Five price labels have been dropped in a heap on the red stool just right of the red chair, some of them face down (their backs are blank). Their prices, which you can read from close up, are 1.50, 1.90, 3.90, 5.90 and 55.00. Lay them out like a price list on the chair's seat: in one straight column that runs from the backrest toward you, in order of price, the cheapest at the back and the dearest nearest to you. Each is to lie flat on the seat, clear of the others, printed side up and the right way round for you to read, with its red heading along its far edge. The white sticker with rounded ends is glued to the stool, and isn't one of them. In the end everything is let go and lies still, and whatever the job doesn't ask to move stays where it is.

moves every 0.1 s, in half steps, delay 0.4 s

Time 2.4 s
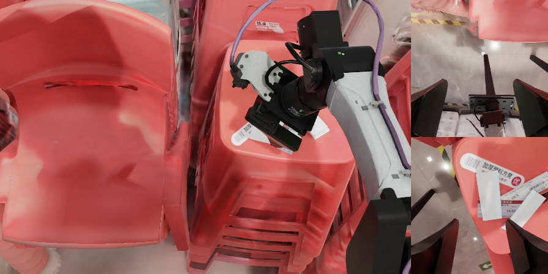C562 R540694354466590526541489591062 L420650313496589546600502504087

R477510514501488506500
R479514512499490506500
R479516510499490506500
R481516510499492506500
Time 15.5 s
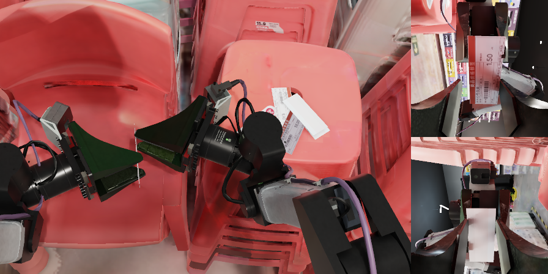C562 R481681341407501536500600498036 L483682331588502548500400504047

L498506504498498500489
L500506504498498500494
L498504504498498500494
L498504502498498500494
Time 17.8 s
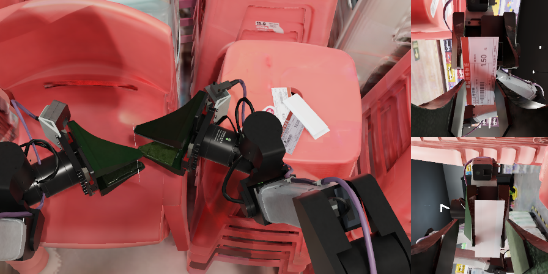C562 R481681341406501535500600497062 L483683334586502551500400504036

R563506510507502487500 L458498494517510514500
R560510506510500481500 L468500499522514522500
R554512503513500473500 L479502510531516529500
R552516505513500467500 L484504519537518536500
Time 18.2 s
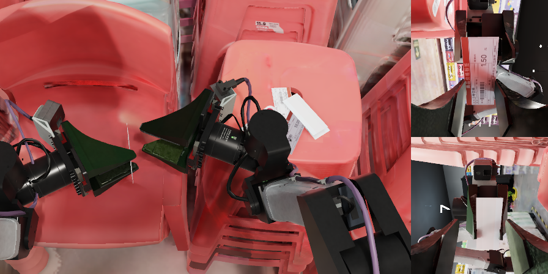C562 R484681343407501536500600497062 L479683334586503551501400504036

R551518509513500463500 L486508519538518540500
R551516511514498461500 L484514517536518542500
R551518509514498461500 L483514514536518542500
R552522505512498461500 L483514512534520541500
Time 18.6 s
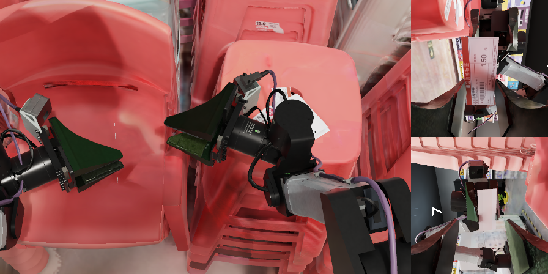C562 R493681346408506539507600502062 L474686335587508548511401495036

R552524501510496461500 L483512510534520541500
R552522501510496461500 L483512510532520543500
R554518499510496461500 L483516510530520543500
R554514499510496459500 L483520512528520543500
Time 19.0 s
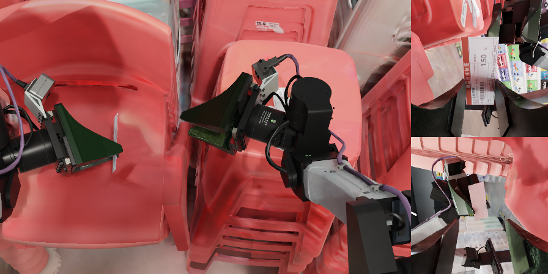C562 R501682350411517541524596511062 L473688340588518544530408476036

R556514499510498459500 L485524511526520545500
R556512499510498457500 L487532509522520544500
R559514495508498457495 L487536507518522544500
R559512495506498456495 L491534507518524544500
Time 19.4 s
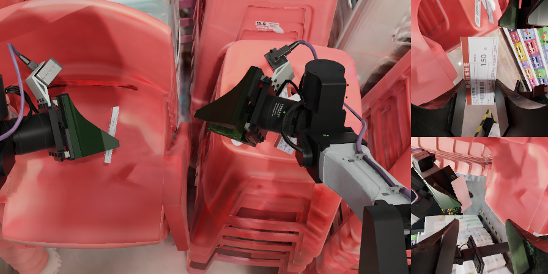C562 R508683353414529542539590518062 L471688344587528540545423456036

R561510494506498456500 L491530507520524544500
R561512494506496456500 L489528507520524544500
R561514492504496458500 L489528509518526544500
R561516492502496458500 L489526511518526544500
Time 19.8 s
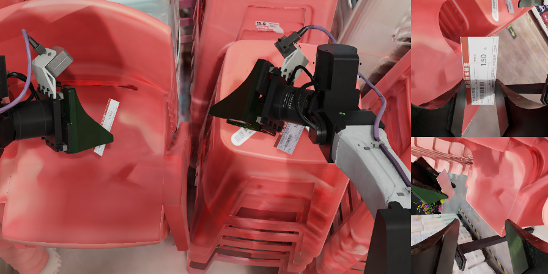C562 R514683356420541543554580525059 L468690348583541538556442441036

R561520492500494458500 L489528511518526542500
R561526494498494456500 L489530509518528542500
R561532494498492456500 L487530513518528542500
R563544494494492455500 L486530517518528544500
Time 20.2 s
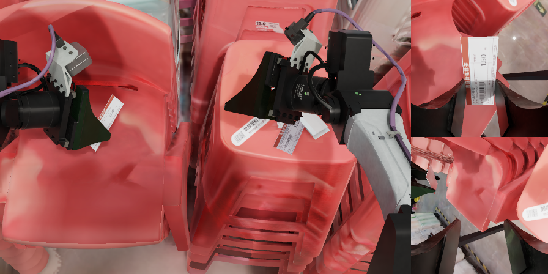C562 R521682358427550546566569530057 L467691350577552536559461429036

R565554494490492457500 L486532517518530544500
R565556496490492457500 L488534519516530542500
R567556496490492457500 L488538523516532542500
R565554496490490457500 L486544525516532542500
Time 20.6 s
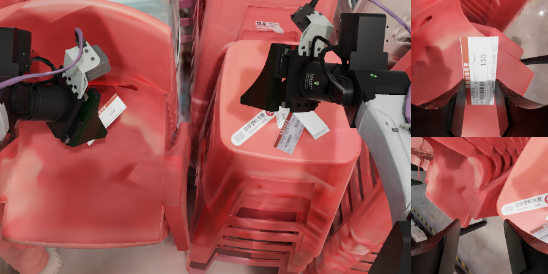C562 R528678360437560549578550538057 L465694354568565534555486417036

R564554500490490457500 L485548527516532542500
R566558500490490457500 L485552529516532542500
R568564502490488457500 L487558533518534542500
R568568502488488457500 L486562539518534542500
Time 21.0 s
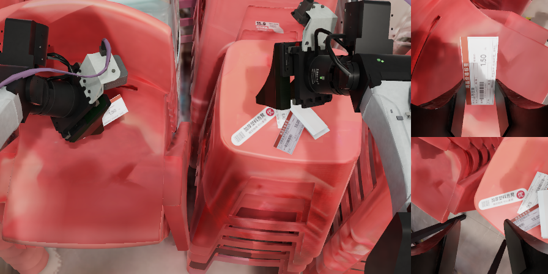C562 R535680363447569550584534542057 L463698357559574533543506410036

R570574509488488457500 L488570541517534538500
R566574508488488459500 L488570545515530534500
R554564499487490467500 L492550539514522523500
R549564497487490471500 L495542530509516515500
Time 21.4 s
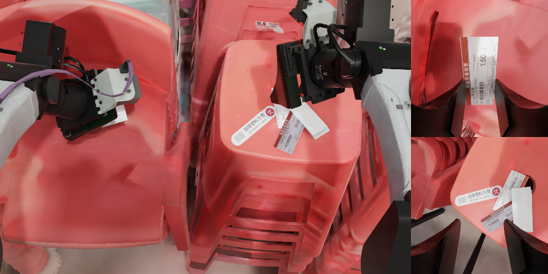C562 R543683367458576550587517547057 L461706361548582531525521406036

R543560496486492475500 L500536524505512511500
R540560498486492477500 L502538518501510508500
R537558493486494481500 L505538514499508506500
R531556489485496485500 L505532511500506504500
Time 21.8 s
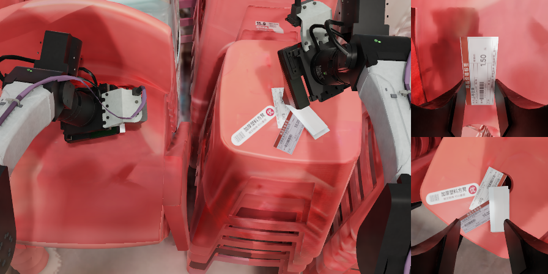C562 R549690371468581549586503551057 L458717364539588528509527404036

R527552488485496487500 L507526511
R525552488485498489500 L507524509500502500500
R523554488483498490500 L508528505496502500500
R523554488483498490500 L506532501
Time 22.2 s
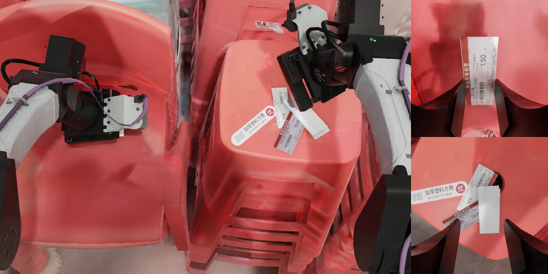C562 R552694372473584547584497554057 L458721365537589527504527404036

R523550488485498491500 L506534501494502501500
R521544486485498493500 L506524501
R520538484487498493500 L508518503
R520536484487498493500 L508512505
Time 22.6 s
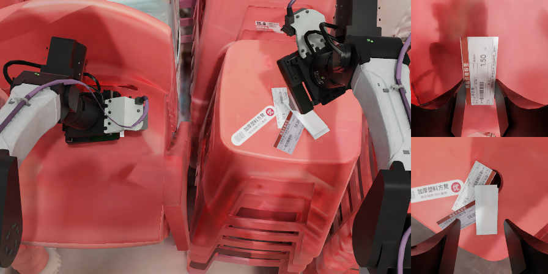C562 R553697373475585546584495555057 L458723366536589526503527404036

R518534484487500493500 L508512505
R518534484486500495500 L508512505
R518534484486500495500 L508512505
R516530483486500495500 L506510503
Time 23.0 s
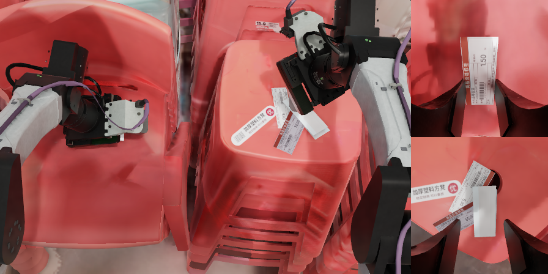C562 R554699373476586545583495555057 L457726365536590525502526403036

R511520485490500497500 L504506502
R505508488494500497500
R501500494
R498498496
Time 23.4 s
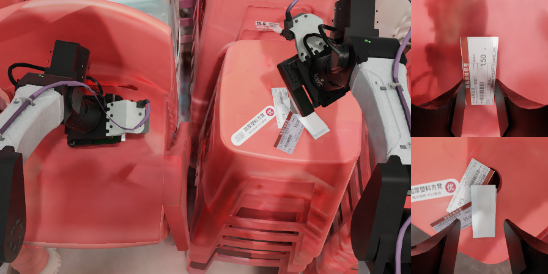C562 R555701373477587543583495555057 L458727366536590524502525403036

hold
hold
hold
hold
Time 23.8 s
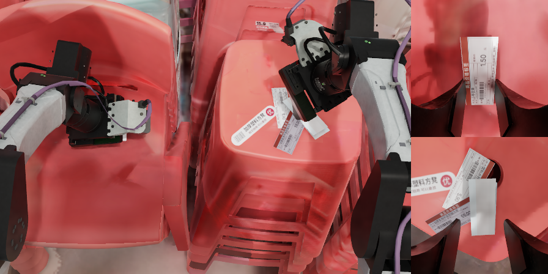C562 R556703371478589540583496555057 L458727366536590524502526403036

hold
R499502506498496500500 L500502498500498500514
R503508510496494500500 L500502498500498500511
R503524510492494501500 L500502498500498500508
R500544500488496501500
R499554490484498502500 L500490500502500498500
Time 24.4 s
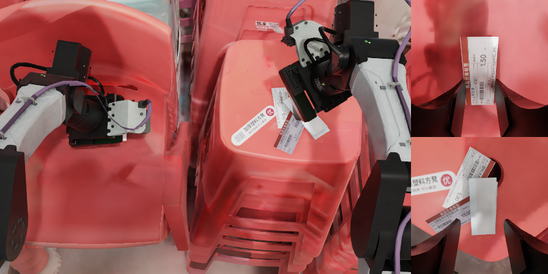C562 R556703371478589539583496555057 L458727366536590524502526403038

R499550490486498503500 L500478502504500498500
R499534494490498503500 L502468504506500499500
R498520496 L501458506508500497500
R500510500 L501452506510500497500
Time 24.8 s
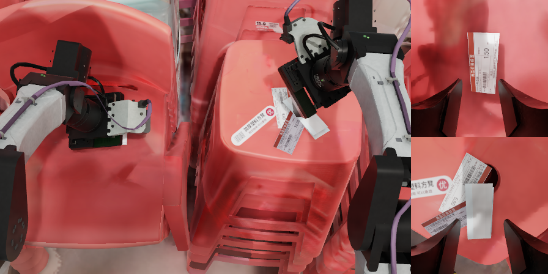C562 R556705373478590537582496557057 L458727366536590525502526403048

R500506500 L501446508510500497500
R498508500 L501442508512500497500
R500510498 L501436510514500497500
R498510498 L501430510514500497500
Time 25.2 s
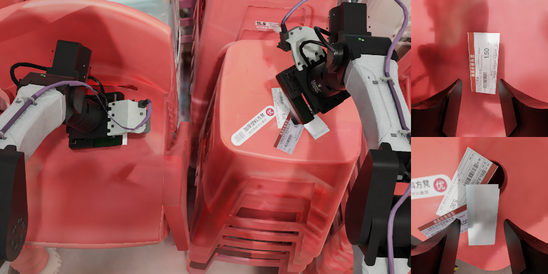C562 R556709372478592533582499557057 L458727366536590525502526403048

R498508500 L501430510514500497500
R496504500500500502494 L501438510512500497500
R494500499500500502494 L501444508512500497500
R496502500500500502489 L501448506510500497500
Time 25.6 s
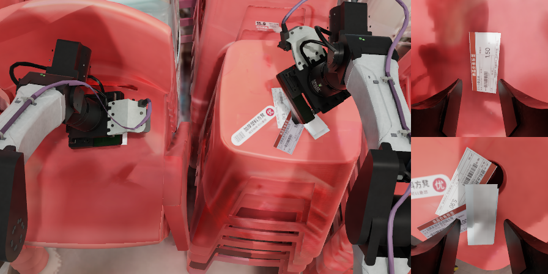C562 R557709372478592533582499558057 L458726367536590526502527404048

R498502500500500500489 L501448506510500497500
R498502500500500500489 L501448506510500497500
R500502500500500498489 L501448506510500497500
R500502500500500498489 L501454506510500497500
